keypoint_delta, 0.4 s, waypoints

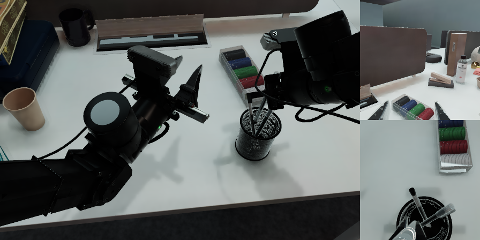R 172 412 391, -25 75 61, 96 9 28, 8. L 14 347 393, 56 -18 81, 82 -4 -57, 40. Camera 605, 0 79 62, 100 0 0

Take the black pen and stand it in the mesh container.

R494550500504501502490500498 L500500500504500497496500503
